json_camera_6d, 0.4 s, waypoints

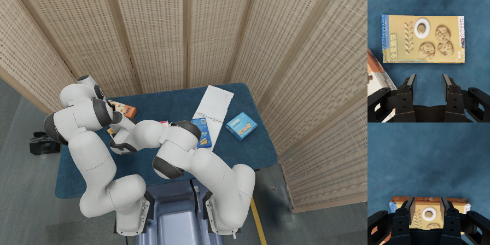R -392 68 1192, -18 28 94, -78 55 -31, 36. L -498 -27 1242, 17 67 73, -78 54 -32, 35. Camera 1135, 1 -50 -87
{"right": {"position": [-0.392, 0.068, 1.192], "rotation": [0.603, 0.789, -0.116, -0.776, 0.547, -0.313], "gripper": 0.036}, "left": {"position": [-0.498, -0.027, 1.242], "rotation": [0.609, 0.510, -0.608, -0.776, 0.543, -0.322], "gripper": 0.035}}

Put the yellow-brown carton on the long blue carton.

{"right": {"position": [-0.391, 0.070, 1.192], "rotation": [0.604, 0.788, -0.119, -0.776, 0.546, -0.316], "gripper": 0.035}, "left": {"position": [-0.496, -0.028, 1.242], "rotation": [0.607, 0.511, -0.609, -0.777, 0.541, -0.320], "gripper": 0.035}}
